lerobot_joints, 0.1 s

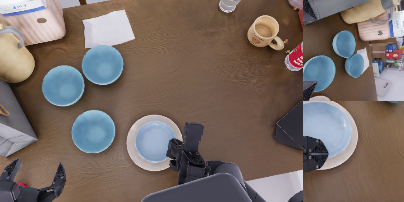R joints 24 -17 32 -134 -65 35 -73, 253 -57 57, 47 6 -88, -24 -95 -19, 2. L joints 55 8 46 -161 24 49 -36, 267 318 235, 78 -25 -58, -30 -96 1, 108. Camera 155 44 1114, 23 -5 -97, -19 -98 0
{"right_j1.pos": 23.6, "right_j2.pos": -17.0, "right_j3.pos": 31.7, "right_j4.pos": -134.2, "right_j5.pos": -65.1, "right_j6.pos": 35.5, "right_j7.pos": -72.7, "right_grip.pos": 2, "left_j1.pos": 55.1, "left_j2.pos": 8.0, "left_j3.pos": 45.5, "left_j4.pos": -161.4, "left_j5.pos": 23.5, "left_j6.pos": 49.0, "left_j7.pos": -35.7, "left_grip.pos": 100}

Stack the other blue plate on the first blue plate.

{"right_j1.pos": 23.4, "right_j2.pos": -17.9, "right_j3.pos": 32.5, "right_j4.pos": -134.0, "right_j5.pos": -65.3, "right_j6.pos": 34.0, "right_j7.pos": -72.7, "right_grip.pos": 13, "left_j1.pos": 55.1, "left_j2.pos": 8.0, "left_j3.pos": 45.5, "left_j4.pos": -161.4, "left_j5.pos": 23.5, "left_j6.pos": 49.0, "left_j7.pos": -35.7, "left_grip.pos": 100}
